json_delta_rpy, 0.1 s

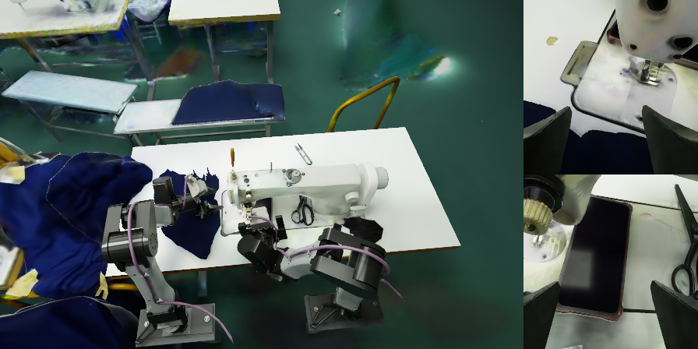R 274 -29 65, 95 -1 -30, 4 -98 17, 87. L 382 133 56, 35 -91 -23, -94 -35 -5, 67. Camera -97 -8 949, 54 -3 -84, -8 -100 -2

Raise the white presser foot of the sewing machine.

{"right": {"position": {"x": 2.4, "y": 2.6, "z": -3.3}, "rotation": {"roll": 0.0, "pitch": -0.4, "yaw": -0.1}}, "left": {"position": {"x": -0.2, "y": -4.0, "z": -3.3}, "rotation": {"roll": -0.4, "pitch": -0.2, "yaw": -0.8}, "grip": 0.76}}
